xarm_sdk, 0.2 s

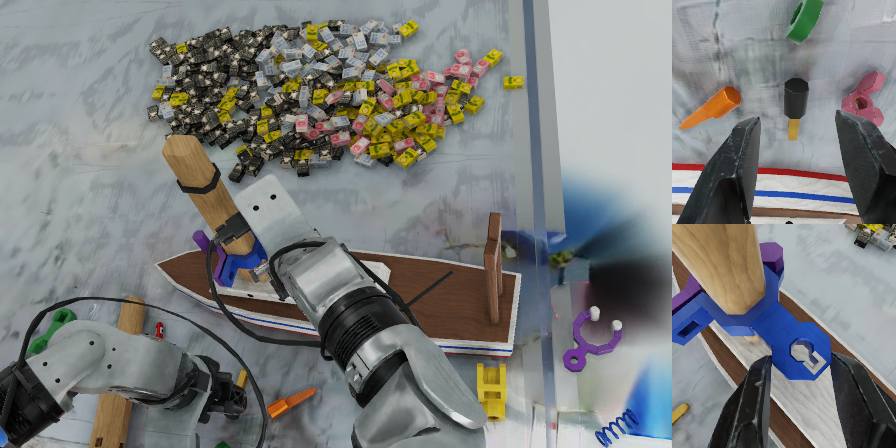R 366 42 103, 54 46 -70, 65 -76 0, 30. L 220 110 34, 17 0 -99, 4 100 0, 39. Camera 0 -198 717, 53 25 -81, 14 -97 -21
right.set_servo_cartesian([366.2, 42.3, 102.7, -179.6, -45.2, 40.0])
right.set_gripper_position(310)
left.set_servo_cartesian([220.3, 110.5, 33.9, 179.8, 9.9, 177.9])
left.set_gripper_position(403)

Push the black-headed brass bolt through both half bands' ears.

right.set_servo_cartesian([366.1, 42.2, 102.7, -179.5, -45.2, 40.0])
right.set_gripper_position(0)
left.set_servo_cartesian([221.5, 109.6, 30.0, 179.8, 9.9, 177.0])
left.set_gripper_position(418)
